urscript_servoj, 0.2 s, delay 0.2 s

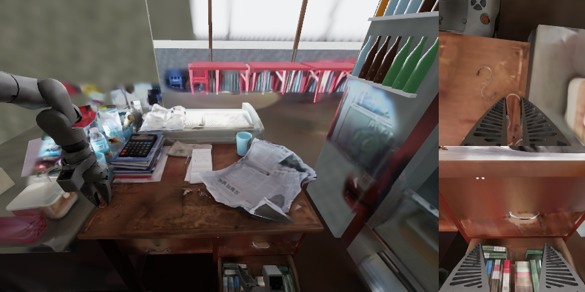R joints -107 2 -18 -131 -9 -24 -13, 328 -117 -135, 78 1 -62, 1 -100 0, 119. L joints -70 48 154 -66 41 -64 -10, 492 450 17, 0 0 -100, -12 99 0, 28. Base. Camera 43 25 551, 84 -1 -54, -1 -100 1
servoj([-1.8637, 0.0403, -0.3180, -2.2823, -0.1555, -0.4109, -0.2231]) # right
rq_move(2) # right
servoj([-1.2174, 0.8445, 2.6893, -1.1580, 0.7200, -1.1140, -0.1771]) # left
rq_move(196) # left
set_base([0.000, 0.000, 0.0000])

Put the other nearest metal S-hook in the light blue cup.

servoj([-1.3612, 0.9284, 2.7588, -1.3152, 0.6089, -1.0979, -0.3355]) # left
rq_move(198) # left
set_base([0.000, 0.000, -0.0005])
